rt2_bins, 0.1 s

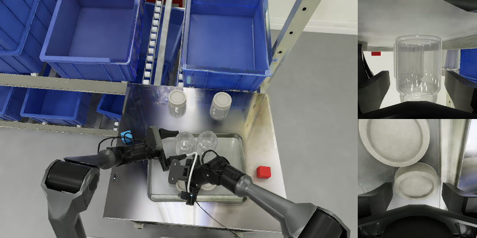R 248 44 28, 2 36 -93, -100 9 1, 83. L 372 75 67, 35 -90 -26, 93 36 0, 85. Camera 73 58 819, 48 3 -88, 7 -100 1

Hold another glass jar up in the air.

0 129 125 136 129 125 124 12 127 133 129 135 122 130 0
